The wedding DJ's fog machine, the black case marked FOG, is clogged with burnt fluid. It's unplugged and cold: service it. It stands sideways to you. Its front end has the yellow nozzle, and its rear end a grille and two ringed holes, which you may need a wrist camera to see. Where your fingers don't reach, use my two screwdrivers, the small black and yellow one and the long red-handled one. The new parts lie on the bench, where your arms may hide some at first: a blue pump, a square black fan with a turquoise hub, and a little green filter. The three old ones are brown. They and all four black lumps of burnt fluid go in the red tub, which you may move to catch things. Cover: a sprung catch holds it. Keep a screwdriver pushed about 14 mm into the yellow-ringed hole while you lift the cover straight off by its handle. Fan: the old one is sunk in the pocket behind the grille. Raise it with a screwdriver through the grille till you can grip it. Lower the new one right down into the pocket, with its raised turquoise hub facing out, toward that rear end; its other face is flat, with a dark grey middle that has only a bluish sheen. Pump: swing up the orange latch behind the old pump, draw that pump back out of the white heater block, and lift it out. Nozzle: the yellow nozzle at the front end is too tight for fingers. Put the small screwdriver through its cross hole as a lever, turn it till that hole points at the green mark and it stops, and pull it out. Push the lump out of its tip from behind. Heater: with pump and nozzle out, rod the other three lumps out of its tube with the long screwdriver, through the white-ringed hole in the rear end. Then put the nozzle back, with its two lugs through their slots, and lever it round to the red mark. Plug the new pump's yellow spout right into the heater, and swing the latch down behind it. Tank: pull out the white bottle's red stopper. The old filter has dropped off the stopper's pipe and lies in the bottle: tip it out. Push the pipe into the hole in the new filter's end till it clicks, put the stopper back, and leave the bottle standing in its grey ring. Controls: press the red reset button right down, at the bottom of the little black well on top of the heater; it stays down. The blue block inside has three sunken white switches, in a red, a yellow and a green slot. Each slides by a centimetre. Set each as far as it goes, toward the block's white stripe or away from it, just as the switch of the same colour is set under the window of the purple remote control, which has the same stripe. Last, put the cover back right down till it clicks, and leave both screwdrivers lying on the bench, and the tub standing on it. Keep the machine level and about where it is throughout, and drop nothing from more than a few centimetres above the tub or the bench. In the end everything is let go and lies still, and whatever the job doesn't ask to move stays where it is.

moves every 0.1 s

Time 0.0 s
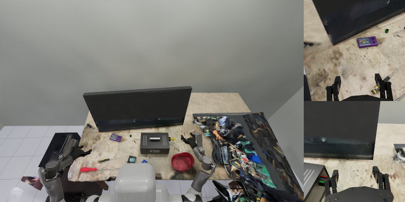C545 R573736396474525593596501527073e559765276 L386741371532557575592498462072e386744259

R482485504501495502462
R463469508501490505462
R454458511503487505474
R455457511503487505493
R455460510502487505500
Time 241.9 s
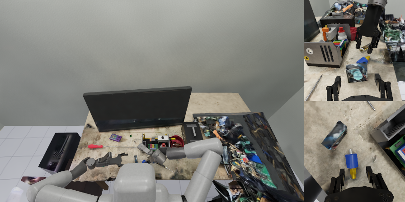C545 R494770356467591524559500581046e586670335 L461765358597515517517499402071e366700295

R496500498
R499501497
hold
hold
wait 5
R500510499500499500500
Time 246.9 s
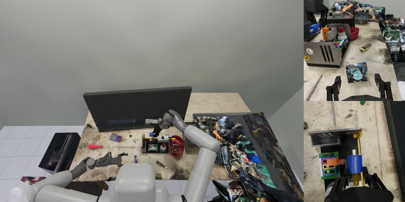C545 R508752404457590502503499600030e580669339 L461765358597515517517499402071e366700295

R501506499
R502506500499499499490
R502505500
R500502500
hold
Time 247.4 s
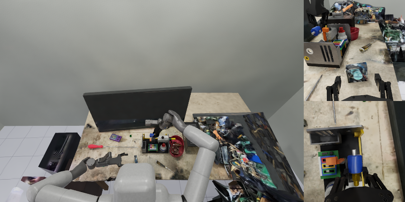C545 R509754404458591501502500600030e579670339 L461765358597515517517499402071e366700295

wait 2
R500505499500499501490
R500511498
R501514497501500502490
R500514495501499502490
R501513495
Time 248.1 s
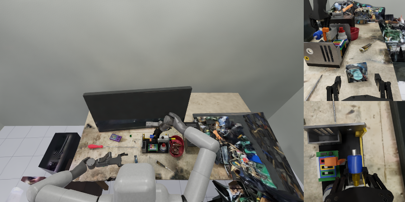C545 R509759403456590502501498600030e581672339 L461765358597515517517499402071e366700295

R501513497
R501511498
R501510498
R501505499
R500505499
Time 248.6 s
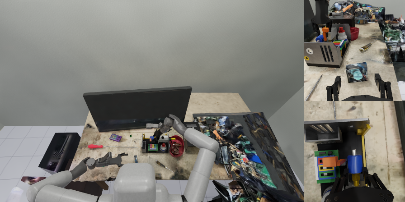C545 R509764402456590501501499600030e581674340 L461765358597515517517499402071e366700295

R500506500
R500506499
R503503500
R505501500
R505500500
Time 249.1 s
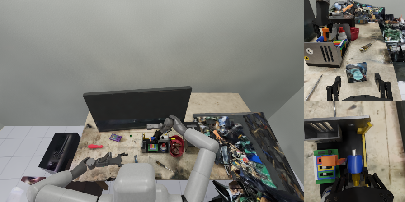C545 R510765402456590501501499600030e581675340 L461765358597515517517499402071e366700295

R503500500
hold
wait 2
R504500500
R506500500
R505500500
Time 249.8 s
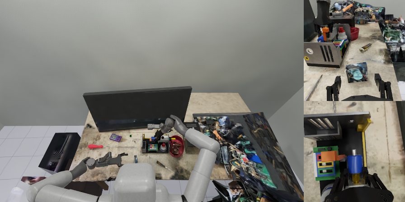C545 R512765402456590501501499600030e582675339 L461765358597515517517499402071e366700295

R505500500
R506500500
R505500500
R504501500
R503501500
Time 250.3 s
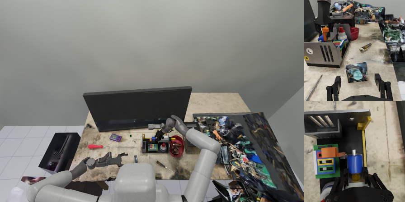C545 R513765402455589501500499600030e583675339 L461765358597515517517499402071e366700295

R503501500
R503501500
R503501501
R503501501
R503501501
R503501501
R503501501
R503501501
R503501501
R503501501
R503501501
R502501501499500500514
R501501501499500500512
R501501501500500500510
R497500499
R496490499
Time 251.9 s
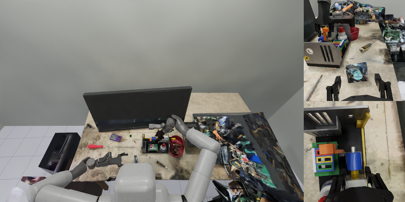C545 R514765402456590501500499600040e583675339 L461765358597515517517499402071e366700295

R496480499
R495473500500500501460
R493473499500500501460
R490474497500499501473
R488475495500499501493
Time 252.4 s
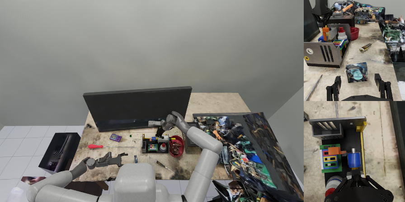C545 R513754402456590501501500600000e584670337 L461765358597515517517499402071e366700295

R483481488501500502500
R479487481500500503500e509498494
R477492475500499503500e510501494
R476494475500500504500
R477495473499500504500
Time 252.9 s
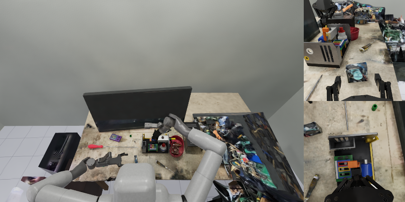C545 R504749392453588502503499600000e587669334 L461765358597515517517499402071e366700295

R479495475500500503500
R485502483
R491509491
R495510499
R496508503
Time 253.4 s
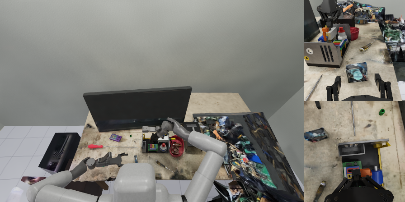C545 R500752387451587502503499600000e588670334 L461765358597515517517499402071e366700295

R497502510
R498499514
R498497516
R498498515
R497500515
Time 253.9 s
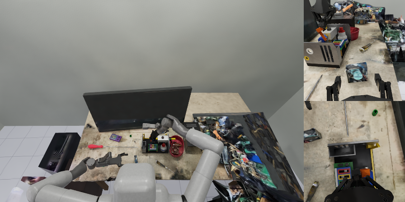C545 R501752394451587502503499600000e585671336 L461765358597515517517499402071e366700295

R497501515
R497504515
R498505514
R498508513
R497509512
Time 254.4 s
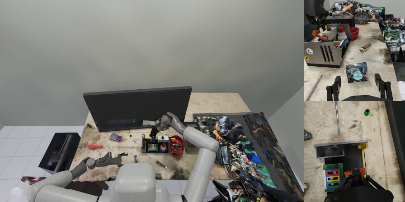C545 R501754402451587502503499600000e580673340 L461765358597515517517499402071e366700295

R497510509
R497510507
R497510505
R497510504
R497506502
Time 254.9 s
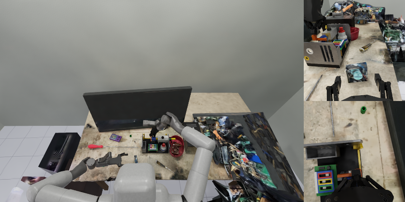C545 R501758405451587502503499600000e577676342 L461765358597515517517499402071e366700295

R497503500
R498496499
R498490500
R497481501500499501540
R496475501500499501540
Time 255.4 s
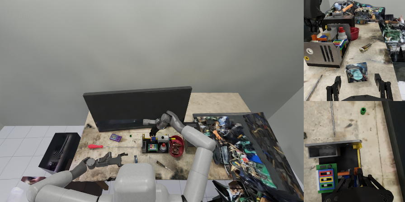C545 R501756405451587501502500600008e577675342 L461765358597515517517499402071e366700295

R496471500500500501540
R495470500501500501540
R496480499501500501531
R496492498500499501518
R496499498499499501505
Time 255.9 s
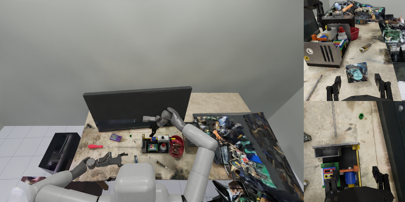C545 R501746406451587502503499600072e577670340 L461765358597515517517499402071e366700295

R496499499
R496499499
R496499499
R497499499
R498499499
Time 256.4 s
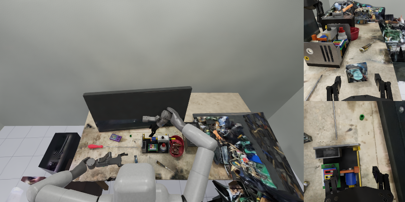C545 R500746405451587501502500600072e577670340 L461765358597515517517499402071e366700295

hold
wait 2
R492497487500498501500
R484494475500497502500
R482492471500496502500
R483492471500496501500
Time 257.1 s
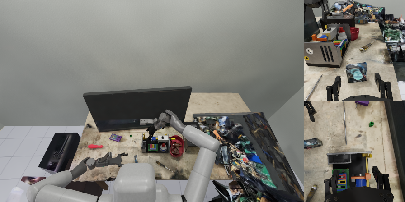C545 R494744396449586499498500600072e580669338 L461765358597515517517499402071e366700295

R483494470500496501500
R484495472500496501500
R484501473500497501500
R483506471500497502500
R486508474500496501500
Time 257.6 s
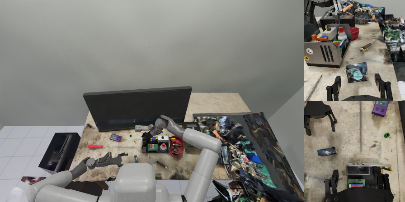C545 R486743384447584496493500600072e582668337 L461765358597515517517499402071e366700295

R488513476500497501500
R486517475500497501500
R488518475499497501500
R488520477499497501500e501514505
R487522477499497501500
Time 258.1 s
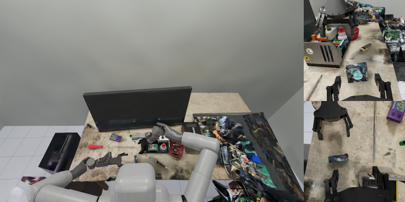C545 R479752371445583493487500599072e582672338 L461765358597515517517499402071e366700295

R488522478499497501500
R492514486
R494511488
R494511489500498501500
R494512487
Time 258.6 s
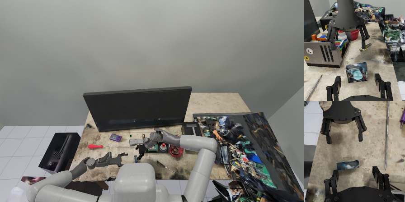C545 R475758365444582491484500599072e581676340 L461765358597515517517499402071e366700295

R496511491
R497509492
R497507493
R498506494500499500500
R498506495
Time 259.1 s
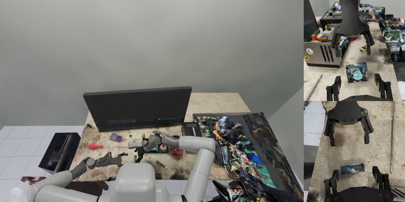C545 R473762362444582490483500599072e580678341 L461765358597515517517499402071e366700295

R498506495
R498506494
R499504496
R500503498
hold
